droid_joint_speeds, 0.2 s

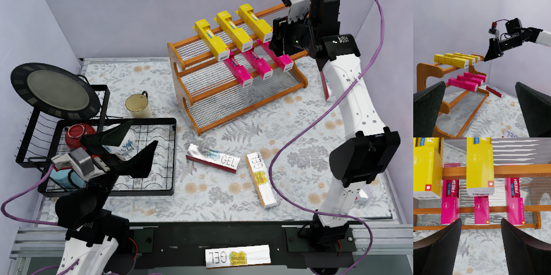R joints 9 105 117 -40 -16 -7, 499 -181 327, 79 40 -46, 44 -90 -2, 52. L joints -17 9 18 28 18 -23, 168 187 362, 64 -51 58, -69 -71 13, 91. Camera -183 23 941, 50 1 -86, -1 -100 -2

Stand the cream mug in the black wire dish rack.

[-0.04, -0.17, -0.22, 0.07, -0.02, -0.02, 0.42, 0.00, 0.00, 0.00, 0.00, 0.00, 0.00, 0.00]
